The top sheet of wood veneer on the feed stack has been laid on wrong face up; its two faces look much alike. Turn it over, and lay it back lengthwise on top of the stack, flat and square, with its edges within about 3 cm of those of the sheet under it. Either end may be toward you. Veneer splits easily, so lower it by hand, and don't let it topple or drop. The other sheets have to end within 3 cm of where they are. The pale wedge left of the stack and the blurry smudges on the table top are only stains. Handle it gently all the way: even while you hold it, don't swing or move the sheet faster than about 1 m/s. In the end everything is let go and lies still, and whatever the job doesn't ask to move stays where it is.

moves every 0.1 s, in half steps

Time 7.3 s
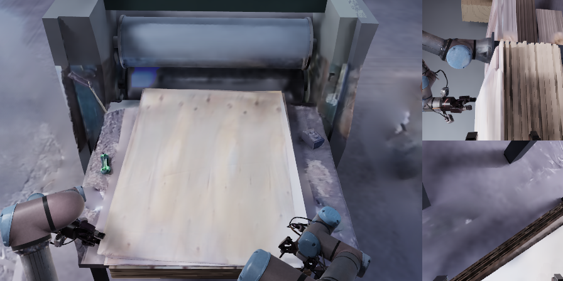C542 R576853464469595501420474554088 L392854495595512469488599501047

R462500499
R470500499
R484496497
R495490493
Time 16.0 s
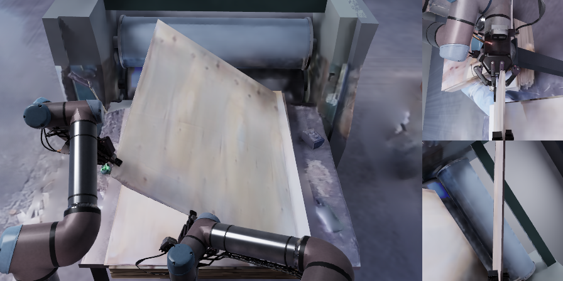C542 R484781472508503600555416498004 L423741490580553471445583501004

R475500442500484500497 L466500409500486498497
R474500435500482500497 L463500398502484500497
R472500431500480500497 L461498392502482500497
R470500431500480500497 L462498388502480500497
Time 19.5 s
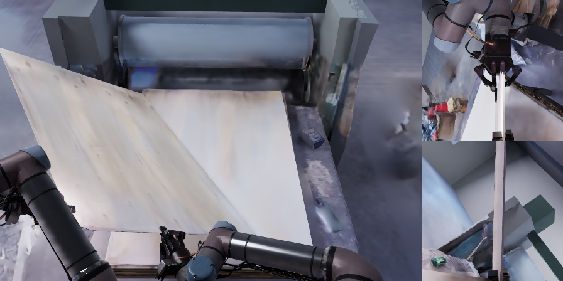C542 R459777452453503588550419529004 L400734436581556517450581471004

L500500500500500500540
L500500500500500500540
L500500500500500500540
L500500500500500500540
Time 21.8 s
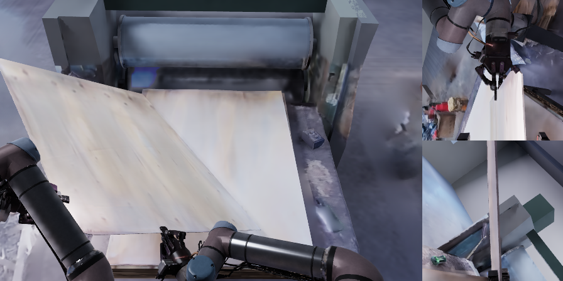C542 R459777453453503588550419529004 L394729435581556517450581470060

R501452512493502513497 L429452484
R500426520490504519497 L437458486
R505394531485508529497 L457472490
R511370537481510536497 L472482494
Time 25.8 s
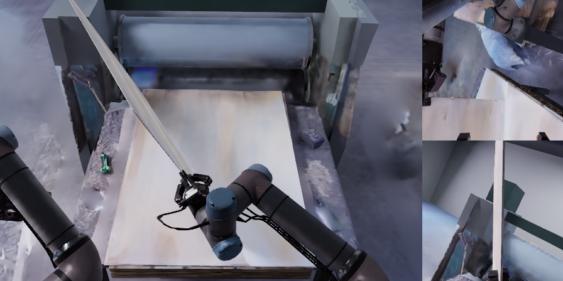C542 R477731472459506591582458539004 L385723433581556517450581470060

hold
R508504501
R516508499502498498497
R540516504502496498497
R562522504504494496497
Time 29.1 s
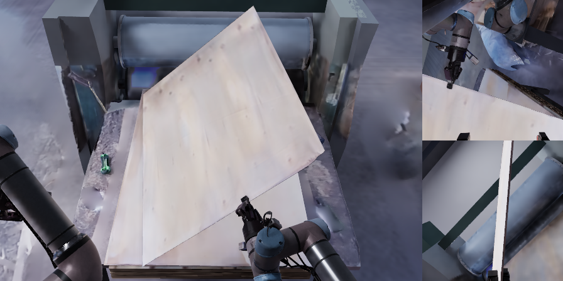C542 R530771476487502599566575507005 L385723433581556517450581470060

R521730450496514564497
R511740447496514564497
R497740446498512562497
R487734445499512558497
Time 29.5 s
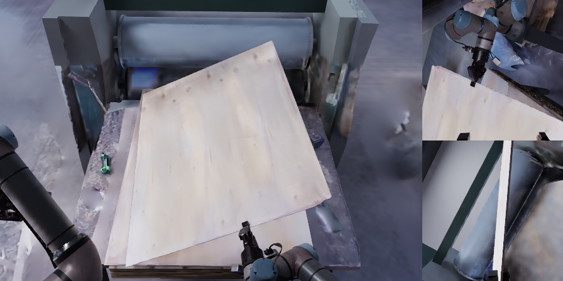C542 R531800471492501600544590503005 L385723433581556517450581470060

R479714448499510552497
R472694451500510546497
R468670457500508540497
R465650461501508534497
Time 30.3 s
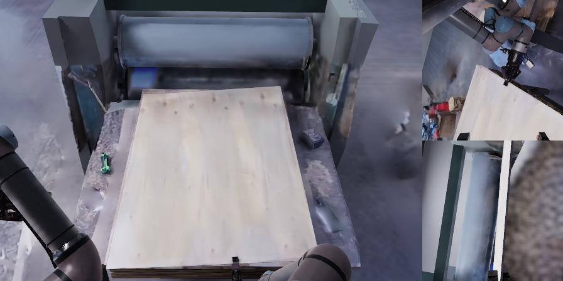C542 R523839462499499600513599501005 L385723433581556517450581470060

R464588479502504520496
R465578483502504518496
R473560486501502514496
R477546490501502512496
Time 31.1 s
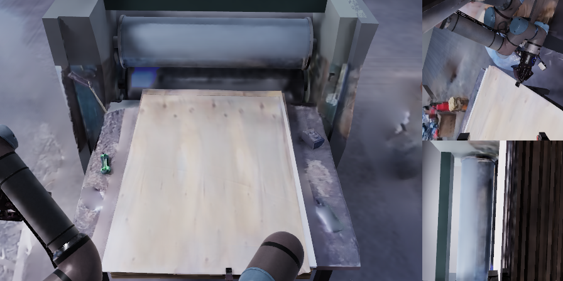C542 R517851460502499600504600501004 L385723433581556517450581470060

hold
hold
hold
R500498500502500500537
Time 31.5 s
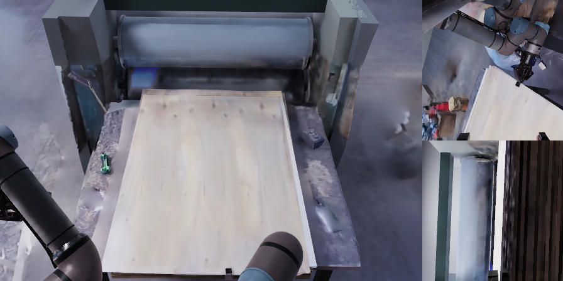C542 R517852459502499600503600501004 L385723433581556517450581470060

R500498500502500500537
R500498500500500500537
R500500500500500498537
R500500500500500498525
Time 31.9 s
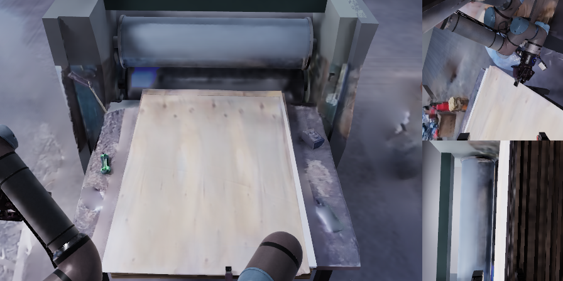C542 R517852459502498600503600502036 L385723433581556517450581470060

R500500500500500498511
hold
hold
hold
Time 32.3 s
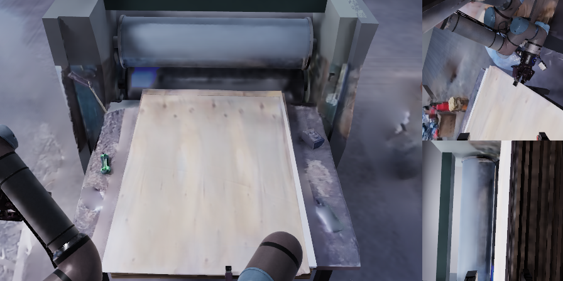C542 R517851459502498600504600502041 L385723433581556517450581470060

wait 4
R501502490
R500500480
R500500460
R499500444
R497500440
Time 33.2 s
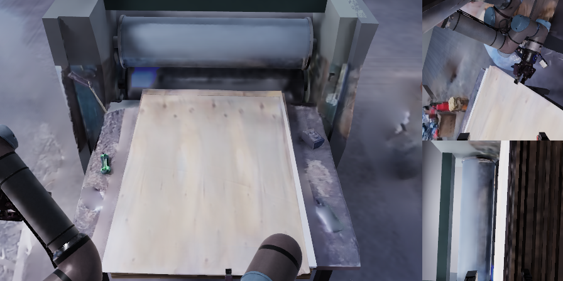C542 R517852455502498600504600502041 L385723433581556517450581470060

R497500442
R498500458
R498500474
R499500486
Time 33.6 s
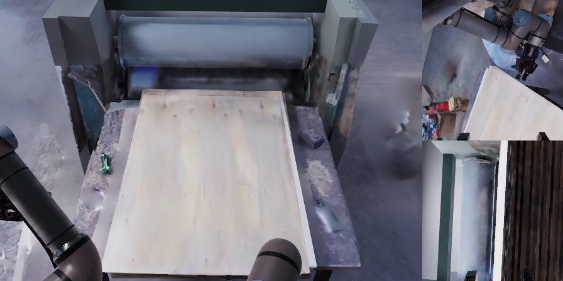C542 R517852450502498600504600502041 L385723433581556517450581470060

R499500494
hold
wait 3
R488502497498500502500
R474504496
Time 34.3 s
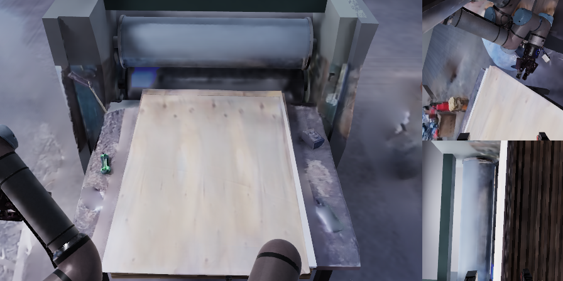C542 R516852449502498600504600502041 L385723433581556517450581470060

R447510489484498503500
R423516485476498504500
R429512486474498504500
R425514485466498503500
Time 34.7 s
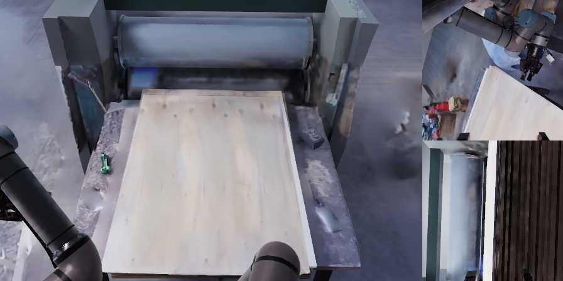C542 R509854448501506600502600494041 L385723433581556517450581470060

R441508489468500503500
R431510488455500504500
R424512491443500507500
R416516493431500508500
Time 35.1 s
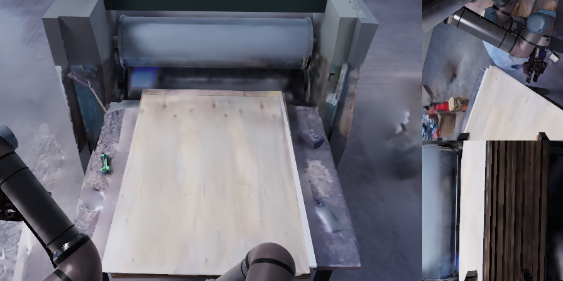C542 R500855447500523597501597477041 L385723433581556517450581470060

R425516507435500506500
R440514523443500507500
R465510535459502504500
R486504545476502504500
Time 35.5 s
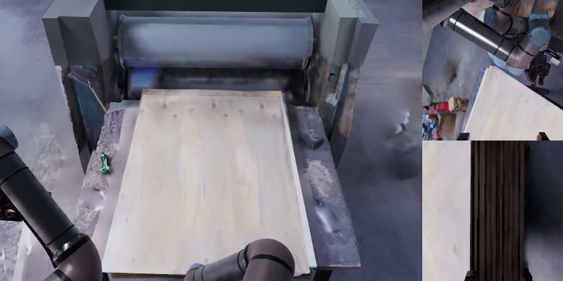C542 R492857449499546589499589454041 L385723433581556517450581470060

R502502550486502503500
R511500553494500501500
R517500556
R519500556
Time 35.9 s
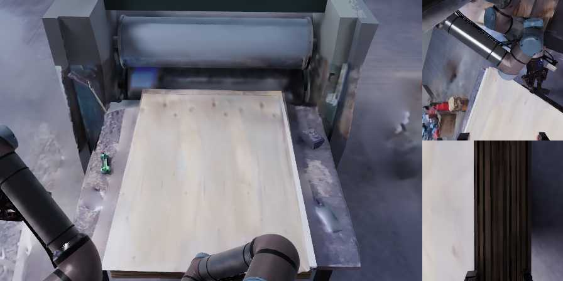C542 R493857455498549587498587451041 L385723433581556517450581470060

R519500552
R520500550
R517500540
R515500533
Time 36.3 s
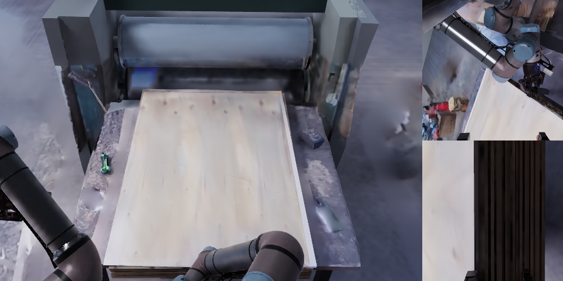C542 R494857460498549587498587451041 L385723433581556517450581470060

R500500500
hold
R499500494
R499500494
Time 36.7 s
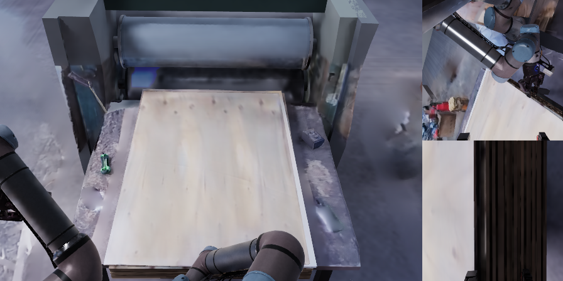C542 R494857460498549587498587451041 L385723433581556517450581470060

R498500496
hold
hold
hold
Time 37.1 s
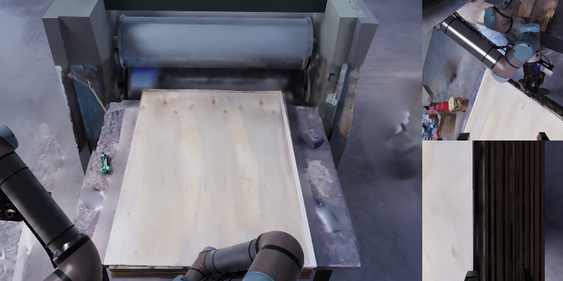C542 R494857460498550587498587450041 L385723433581556517450581470060

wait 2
R501500490
R500498480
R499482462
R501466448
R499436442
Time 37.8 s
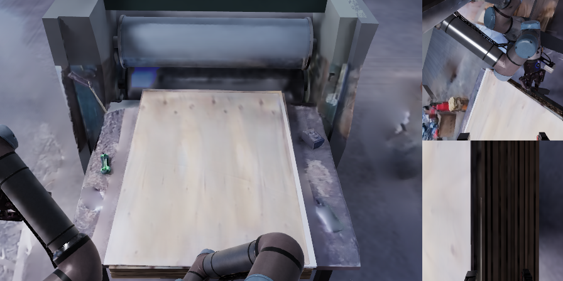C542 R494856456498550587498587450041 L385723433581556517450581470060

R497408442
R498400454
R499398464
R500424476
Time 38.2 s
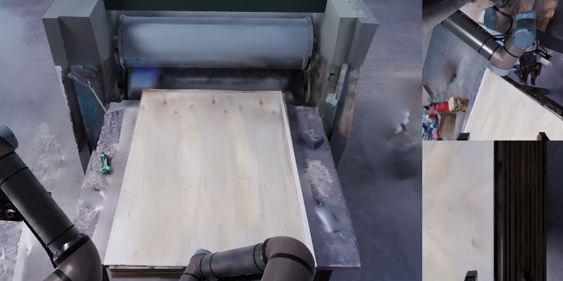C542 R494845450498550587498587450041 L385723433581556517450581470060

R499448486
R499470492
R498484496
R500490498
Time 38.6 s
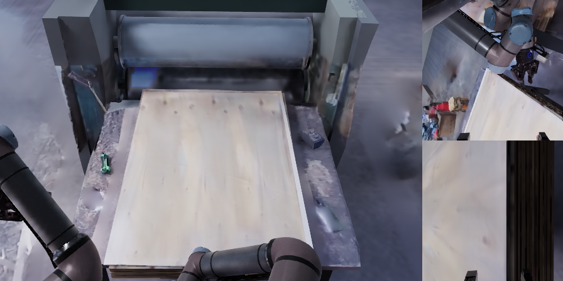C542 R494840449498550587498587450041 L385723433581556517450581470060

R500494498
hold
hold
hold
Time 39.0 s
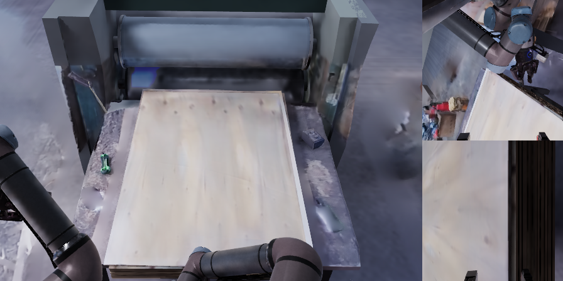C542 R494840448498550587498587450041 L385723433581556517450581470060

hold
hold
hold
hold
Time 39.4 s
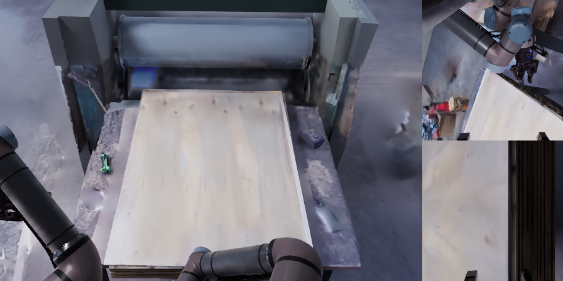C542 R494840448498549587498587450041 L385723433581556517450581470060

hold
hold
hold
hold
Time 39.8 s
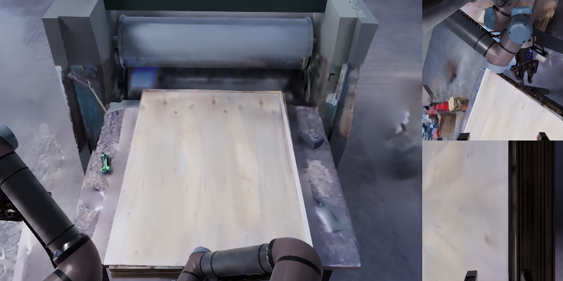C542 R494840448498549587498587451041 L385723433581556517450581470060

hold
hold
hold
hold
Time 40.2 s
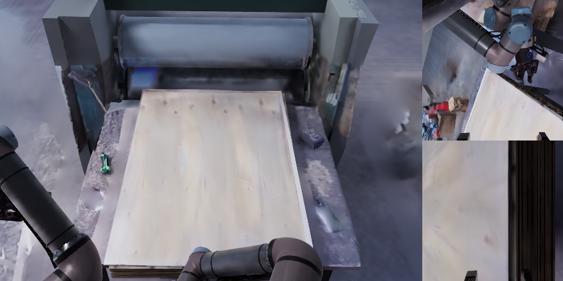C542 R494840448498549587498587451041 L385723433581556517450581470060

done
